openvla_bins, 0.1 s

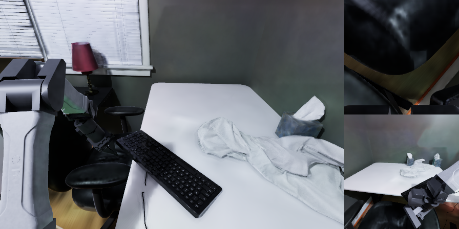R -232 163 712, 29 66 69, 67 -66 35, 0. Camera 507, 3 -86 -51

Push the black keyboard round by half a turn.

129 127 129 127 128 128 0
